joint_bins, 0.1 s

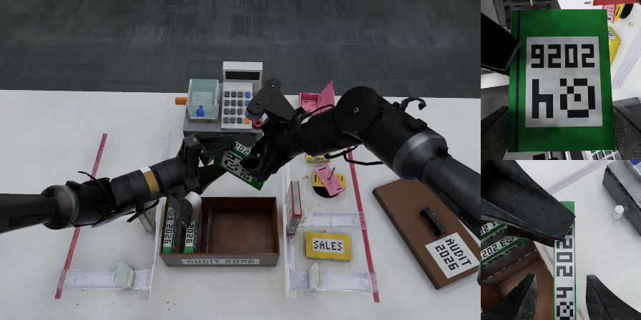R joints 19 94 -67 42 50 -62, 331 -64 209, 19 56 -81, 86 -49 -14, 37. L joints -25 104 -42 41 -55 68, 349 -8 176, 52 -83 -19, -6 19 -98, 74. Camera 13 -38 692, 54 0 -84, 0 -100 0

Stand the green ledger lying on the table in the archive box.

128 128 128 127 128 128 85 128 128 128 128 128 128 160
